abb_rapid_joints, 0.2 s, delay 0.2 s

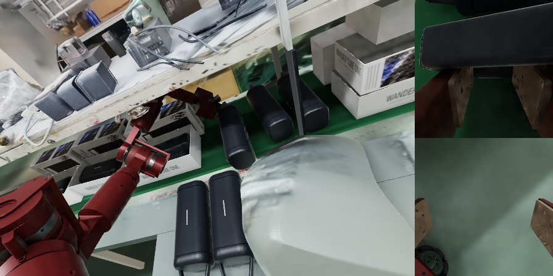R joints 119 -75 -87 -78 19 53 -9, 447 -409 -231, 36 0 -93, 2 -100 0, 74. L joints -8 52 -58 -39 -77 75 60, 756 604 100, 46 -41 -79, -70 -72 -3, 27. Base. Head 46 56. Camera 341 46 628, 32 68 -66, 59 -69 -42
T_ROB_R: MoveAbsJ [119.3,-75.2,-86.7,-77.7,18.9,52.8,-8.9], vmax, fine, tool0;
T_ROB_R: g_MoveTo 73.9;
T_ROB_L: MoveAbsJ [-8.3,51.7,-58.2,-39.3,-76.5,75.1,59.8], vmax, fine, tool0;
T_ROB_L: g_MoveTo 27.3;
Set_base [0.0,0.0,0.0];
Set_head [46.0,56.1];

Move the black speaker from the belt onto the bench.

T_ROB_L: MoveAbsJ [-8.5,51.7,-58.3,-38.8,-76.6,75.2,59.2], vmax, fine, tool0;
T_ROB_L: g_MoveTo 67.8;
Set_head [45.9,56.0];
